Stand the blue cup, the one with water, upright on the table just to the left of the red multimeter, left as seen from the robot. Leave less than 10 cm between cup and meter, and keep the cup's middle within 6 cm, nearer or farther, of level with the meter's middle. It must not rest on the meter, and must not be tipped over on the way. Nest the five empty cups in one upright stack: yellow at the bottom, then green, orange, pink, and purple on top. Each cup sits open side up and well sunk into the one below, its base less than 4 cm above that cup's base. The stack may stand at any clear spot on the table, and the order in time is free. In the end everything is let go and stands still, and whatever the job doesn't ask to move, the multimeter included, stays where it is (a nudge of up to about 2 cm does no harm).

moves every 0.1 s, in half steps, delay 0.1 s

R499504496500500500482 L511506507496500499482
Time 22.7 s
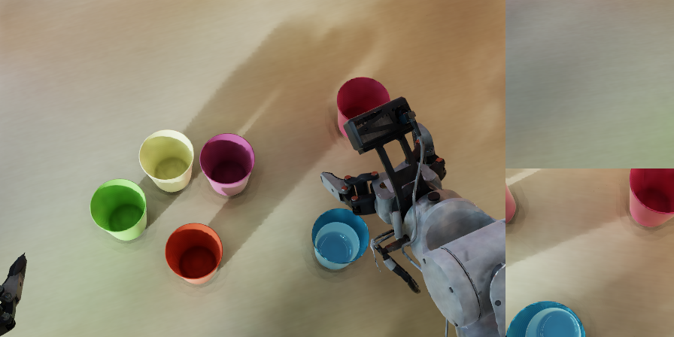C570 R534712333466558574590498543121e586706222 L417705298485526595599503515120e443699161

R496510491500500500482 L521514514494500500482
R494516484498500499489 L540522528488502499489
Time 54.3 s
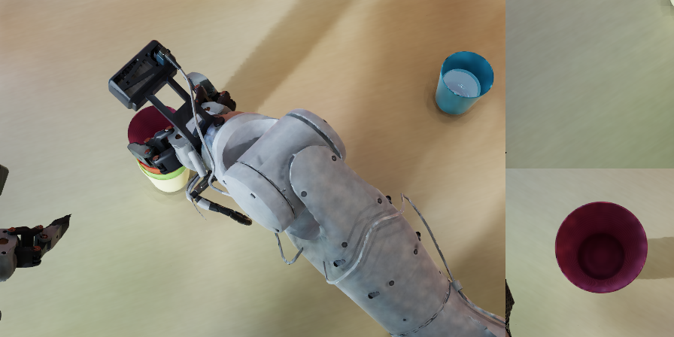C570 R471702340443564551567500575102e561696262 L429718317518565574597500476102e421696193

hold
hold
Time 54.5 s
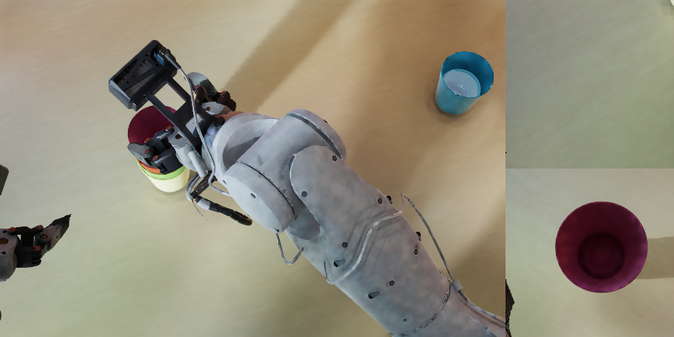C570 R471702340443564551567500575102e561696262 L429718317518565574597500476102e421696193

hold
hold
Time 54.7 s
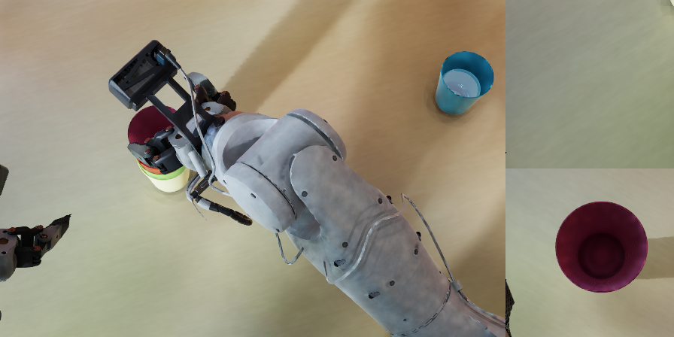C570 R471702340443564551567500575102e561696262 L429718317518565574597500476102e421696193

hold
hold
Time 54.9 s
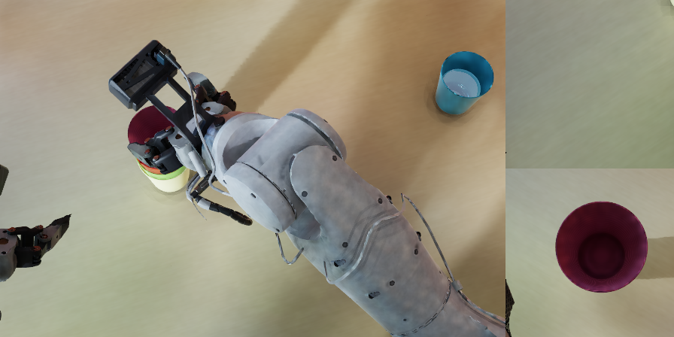C570 R471702340443564551567500575102e561696262 L429718317518565574597500476102e421696193

hold
hold
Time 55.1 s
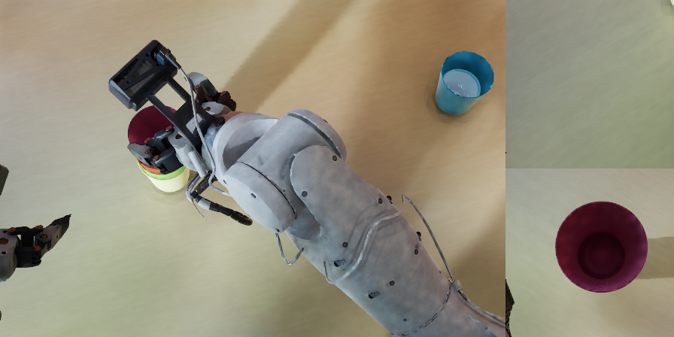C570 R471702340443564551567500575102e561696262 L429718317518565574597500476102e421696193

done
